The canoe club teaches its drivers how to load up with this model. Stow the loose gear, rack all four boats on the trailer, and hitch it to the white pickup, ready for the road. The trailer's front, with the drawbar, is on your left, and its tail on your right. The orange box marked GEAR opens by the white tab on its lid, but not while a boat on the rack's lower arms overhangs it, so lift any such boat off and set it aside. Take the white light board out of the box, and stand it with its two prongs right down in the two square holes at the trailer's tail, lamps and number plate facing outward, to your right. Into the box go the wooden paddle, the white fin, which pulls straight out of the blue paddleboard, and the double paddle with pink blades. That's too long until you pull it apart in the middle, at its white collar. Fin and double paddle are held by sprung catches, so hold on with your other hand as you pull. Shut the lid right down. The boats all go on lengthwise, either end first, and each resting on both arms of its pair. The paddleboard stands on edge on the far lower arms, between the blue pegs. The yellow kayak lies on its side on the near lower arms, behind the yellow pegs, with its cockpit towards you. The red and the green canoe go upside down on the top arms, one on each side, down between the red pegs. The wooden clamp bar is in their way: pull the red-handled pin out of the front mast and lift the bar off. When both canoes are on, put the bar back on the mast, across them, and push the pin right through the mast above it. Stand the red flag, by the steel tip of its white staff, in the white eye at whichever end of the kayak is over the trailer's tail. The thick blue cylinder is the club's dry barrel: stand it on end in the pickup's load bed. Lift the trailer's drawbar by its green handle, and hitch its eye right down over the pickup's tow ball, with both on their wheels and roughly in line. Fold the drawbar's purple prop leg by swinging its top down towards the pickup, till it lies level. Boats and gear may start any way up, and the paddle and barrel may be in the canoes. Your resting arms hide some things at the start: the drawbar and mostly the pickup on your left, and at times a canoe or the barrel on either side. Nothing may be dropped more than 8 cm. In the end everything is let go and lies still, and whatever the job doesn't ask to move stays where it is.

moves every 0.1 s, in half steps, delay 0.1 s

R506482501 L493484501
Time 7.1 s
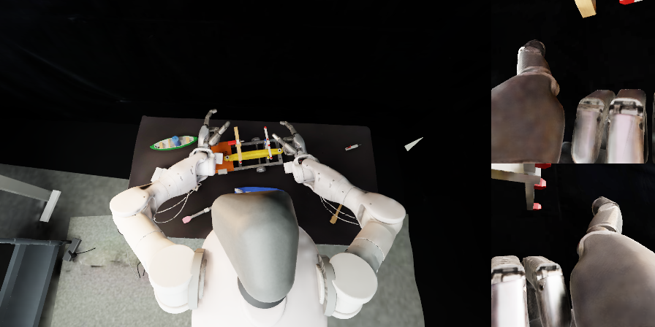C570 R534745377411492545465449421094e611707279 L476738386580489560449541576095e409704283

R510466500 L486470498
R521440501 L474446500
R527418502 L466428499
R528418503 L463438498501502502500
R525426503 L463456496502504503500e472482474
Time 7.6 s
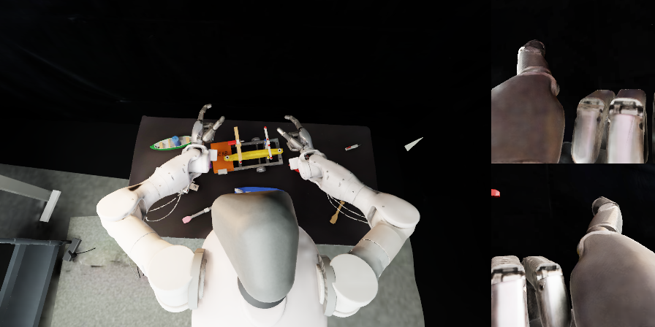C570 R538731377411492544465449421094e617700277 L470726386580489559450542576095e403697279

R532450498502496496500 L452476481505512509500e468482462
R535472493505492491500 L435490472507518515500
R558490483509486475500 L412498462505524529500
R580496475510478464500 L397500456505530542500
R600502475510476454500 L393502457500526551500
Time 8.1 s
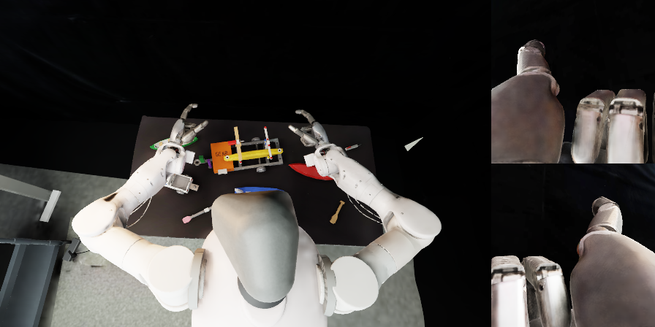C570 R550721374407503536467458416094e624691270 L454721378590502543458529586095e394689268

R607506472511476446500 L398506458495522555500
R610506472507480441500 L401508461493520556500
R609508473503482439500 L402508463490516559500
R608508476503484439500 L402508463489512560500
R608510479502488438500 L402508465490508559500
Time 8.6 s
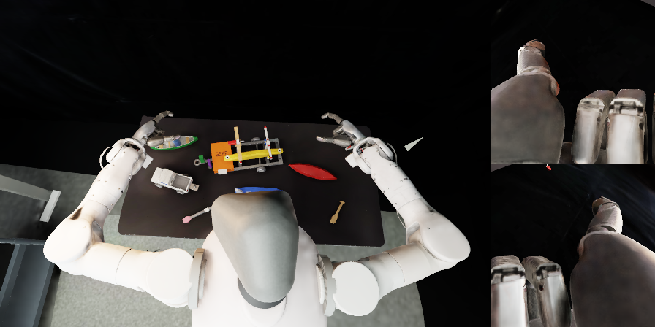C570 R578723367416551517469481407094e632682257 L427724367582553523465514592095e387679254

R611510479499490437500 L399508465490504559500
R612508478497492438500 L398508464489502560500
R604506480497496444500 L406506465489500554500
R596504480495498448500 L414504468490498549500
R570502486496498462500 L439502477493498533500
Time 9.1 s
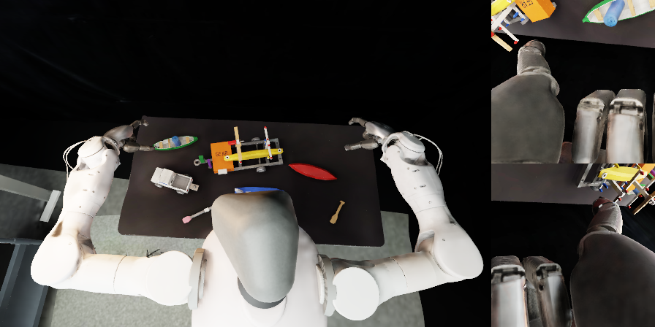C570 R607726361457590510471497404094e634679251 L400726358542590513463504593095e386675246

R544502491497500477500 L460500485496498521500
R519502495500500490500 L482500494499498511500
R504500499 L496498498
hold
hold
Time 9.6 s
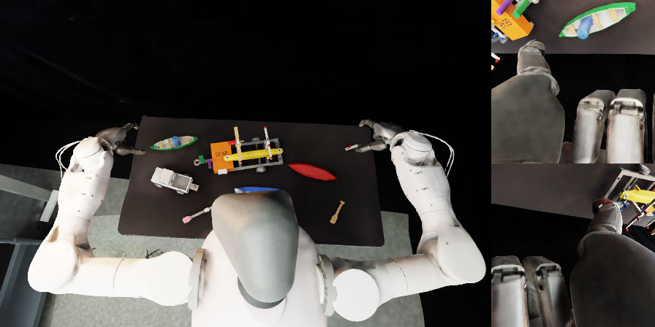C570 R615726359470595509471500404094e634678249 L393726355529595511461501592095e385675243

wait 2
L506510495495506504489
L510522490491512505489
L522542480485524510500
L532558470478534515500
L540572461478540515500
L545582454478544515500
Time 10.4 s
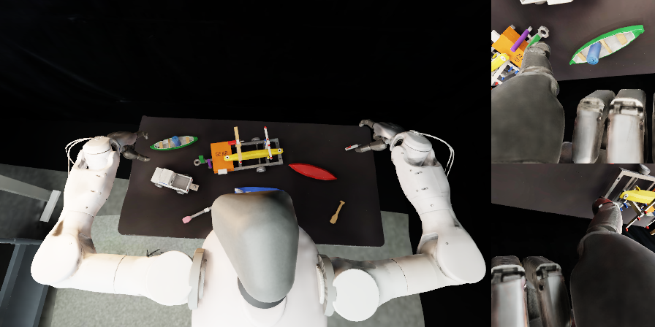C570 R615726359470595509471500404094e634678249 L399737349520598493481511598084e386675246

L544582453491542515500
L541576452504540512500
L533568448513534510500
L527560451520532510500
L514542463516522508500
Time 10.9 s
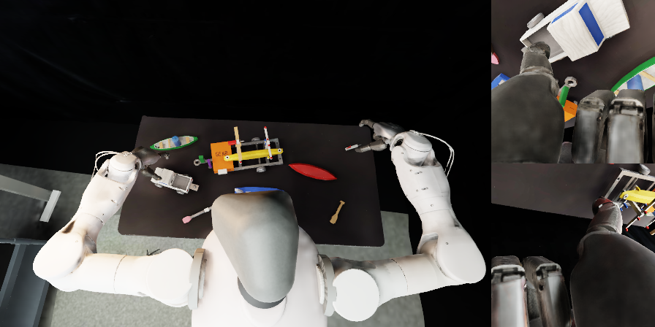C570 R615726359470595509471500404094e634678249 L410757336503599490517509598084e386676246

L510526477511512504500
L504512489507506502500
L500502497
hold
hold
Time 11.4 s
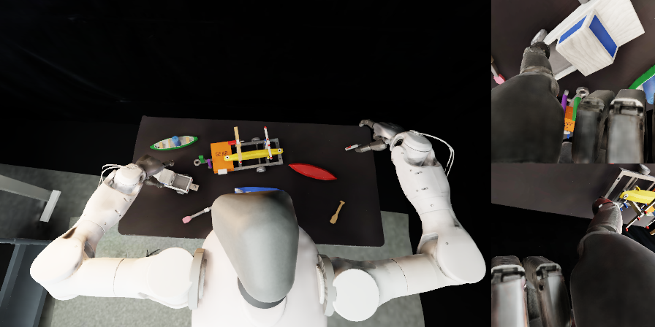C570 R615726359470595509471500404094e634678249 L412762332500600498525502597084e385676242

L499514498
L500528500
L500536500
L498540501
L498536501
L500530500
